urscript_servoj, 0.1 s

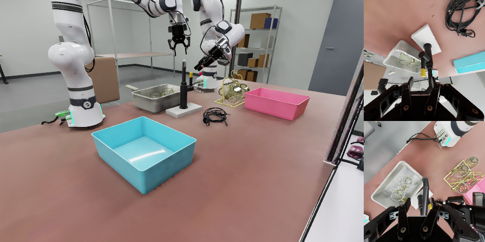R joints 44 5 40 -107 -9 117 -50, 96 72 339, 11 9 -99, 66 74 14, 64. L joints 15 -15 -57 -143 -75 112 -50, 228 84 262, -41 -66 -63, 83 -55 2, 54. Camera 990 -823 429, -64 65 -40, 71 70 1
servoj([0.7620, 0.0861, 0.6980, -1.8758, -0.1591, 2.0433, -0.8700]) # right
rq_move(70) # right
servoj([0.2641, -0.2681, -0.9919, -2.4988, -1.3118, 1.9518, -0.8782]) # left
rq_move(99) # left

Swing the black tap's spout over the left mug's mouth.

servoj([0.7806, 0.1620, 0.6903, -1.8052, -0.2268, 2.0073, -0.7844]) # right
rq_move(68) # right
rq_move(98) # left
